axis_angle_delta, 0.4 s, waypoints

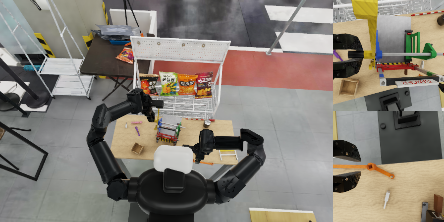R 285 -208 49, -1 1 -100, 99 -11 -1, 24. L 514 120 223, -10 -25 -96, -98 21 4, 18. Camera -125 42 1408, 52 -1 -85, 2 -100 3

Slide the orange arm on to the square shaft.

right position: 0.0 -0.3 -3.7; rotation: -0.24 -0.45 -0.86 1.6; gripper: 3.2
left position: 0.0 0.0 0.0; rotation: 0.15 -0.77 0.62 0.1; gripper: 0.0
